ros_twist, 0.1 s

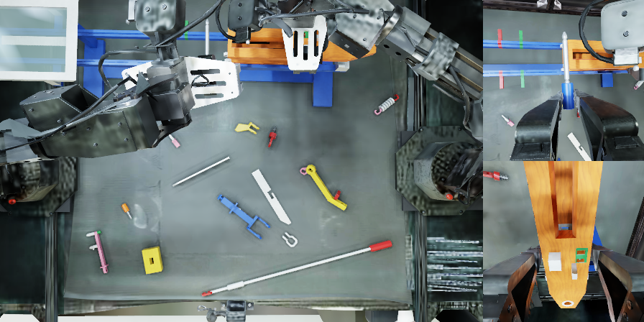R 226 -123 220, 0 -10 -99, 100 -4 0, 51. L 162 41 306, 52 -23 -82, -2 -97 26, 11. Camera 10 -13 839, 2 0 -100, 0 -100 0

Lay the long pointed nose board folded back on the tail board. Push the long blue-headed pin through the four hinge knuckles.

right_twist: {linear: {x: 0.000, y: 0.000, z: 0.000}, angular: {x: 0.00, y: 0.00, z: 0.00}}
right_gripper: {position: 0.009}
left_twist: {linear: {x: 0.021, y: 0.028, z: -0.042}, angular: {x: 0.00, y: 0.00, z: 0.00}}
left_gripper: {position: 0.000}
